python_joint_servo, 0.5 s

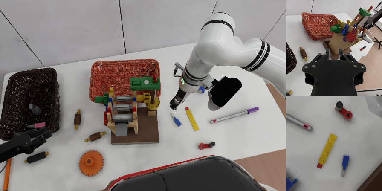R joints 62 89 -114 -83 -112 -102 24, 355 -135 193, 5 4 -100, -54 84 1, 32. L joints 2 -75 87 68 -128 -80 63, 323 282 245, 44 -78 -44, -64 -62 46, 23. Camera 112 38 792, 44 -10 -89, -21 -98 0
right.servo_j([1.088, 1.561, -1.985, -1.449, -1.957, -1.773, 0.420])
right.gripper.move(0.032)
left.servo_j([0.043, -1.302, 1.510, 1.182, -2.226, -1.399, 1.106])
left.gripper.move(0.023)

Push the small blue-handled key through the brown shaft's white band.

right.servo_j([0.962, 1.654, -2.088, -1.393, -2.089, -1.649, 0.474])
